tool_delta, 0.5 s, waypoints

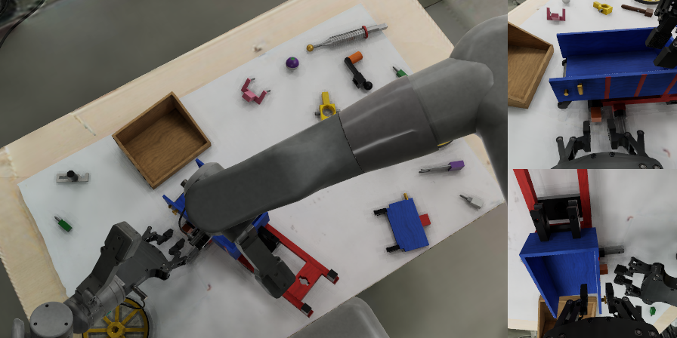R -68 909 197, -11 99 8, -66 -1 -75, 22. L -145 999 192, 59 50 64, 77 -12 -63, 21. Camera 1038, 0 95 31, 100 0 0

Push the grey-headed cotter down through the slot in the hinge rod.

R625345482470465548503 L500501500500500500499
